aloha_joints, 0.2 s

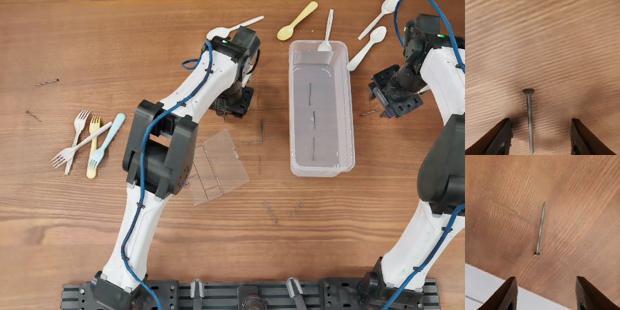R joints -9 121 94 -60 -5 53, 408 -305 75, 6 8 -99, -89 -45 -9, 41. L joints -28 143 118 -64 0 -7, 427 37 13, 0 0 -100, -33 -94 0, 40. Camera 33 31 901, 30 0 -95, -2 -100 -1
[-0.488, 2.498, 2.055, -1.125, -0.002, -0.119, 0.43, -0.151, 2.103, 1.633, -1.050, -0.084, 0.927, 0.43]

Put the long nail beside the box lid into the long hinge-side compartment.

[-0.482, 2.502, 2.022, -1.114, -0.006, -0.121, 0.43, -0.129, 2.220, 1.746, -1.099, -0.001, 1.120, 0.42]
